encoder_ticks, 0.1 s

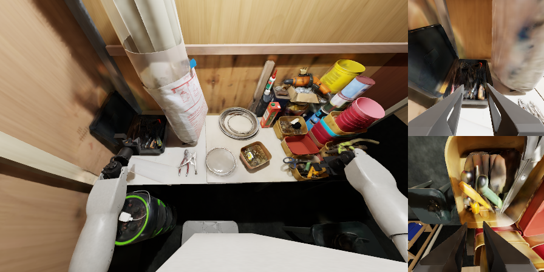R joints 6 -48 -5 74 52 16 71, 436 -669 107, 6 -12 -99, 100 7 5, 31. L joints -19 23 14 -107 24 20 5, 546 444 268, 95 3 -31, 3 -100 0, 44. Torso joints -97. Base. Head 0 56. Camera 160 59 872, 56 0 -83, 0 -100 0
2114,1500,1995,2892,2637,2235,2855,31,1837,2309,2212,832,2326,2281,2101,44,-97,0,0,2048,2048,2683

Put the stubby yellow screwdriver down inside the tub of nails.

2106,1501,2003,2879,2641,2241,2848,30,1837,2309,2212,832,2326,2281,2101,45,-97,0,0,2048,2048,2682
